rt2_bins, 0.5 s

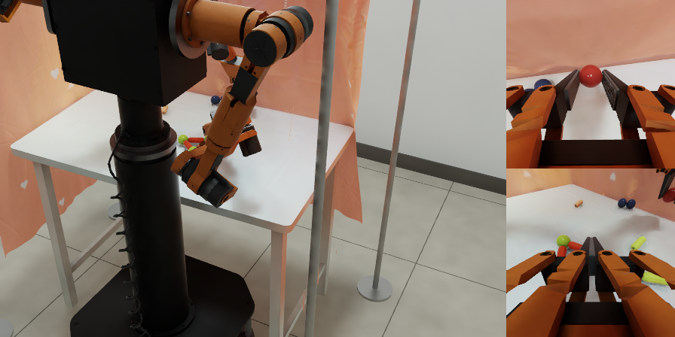R 400 66 67, 53 67 -52, 79 -62 0, 0. L 685 71 74, 54 -5 -84, -8 -100 0, 34. Camera -1054 -867 1056, 74 39 -55, 47 -88 0

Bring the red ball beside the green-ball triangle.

0 128 128 128 128 128 128 255 127 128 137 128 128 128 156
